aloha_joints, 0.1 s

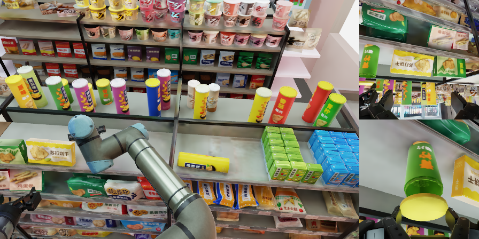R joints 127 -35 34 -128 -100 12, 730 365 146, 59 25 -77, -38 92 0, 70. L joints 89 -120 145 -177 -75 -7, 419 497 204, 85 26 -46, -29 96 1, 88. Camera 2 6 939, 72 -3 -69, -1 -100 3
[1.561, -2.095, 2.532, -3.093, -1.307, -0.131, 1.00, 2.222, -0.611, 0.585, -2.233, -1.744, 0.211, 0.80]

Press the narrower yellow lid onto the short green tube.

[1.561, -2.095, 2.532, -3.093, -1.307, -0.131, 1.00, 2.224, -0.619, 0.621, -2.263, -1.745, 0.212, 0.57]
